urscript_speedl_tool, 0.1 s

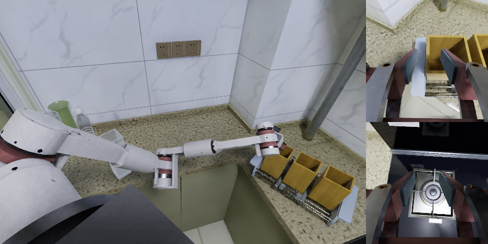R 777 492 70, 53 83 18, 32 0 -95, 40. L 399 541 557, 50 70 50, 71 -1 -70, 39. Base. Head 41 37. Camera 728, 0 60 80, 100 0 0

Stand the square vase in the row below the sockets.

speedl(in_tool([0.000, 0.000, 0.000, 0.00, 0.00, 0.00]), a=5) # right
rq_move(121) # right
speedl(in_tool([0.009, 0.003, -0.017, 0.00, 0.00, 0.00]), a=5) # left
rq_move(124) # left
set_base([0.000, 0.000, 0.00])
set_head([0.00, 0.00])
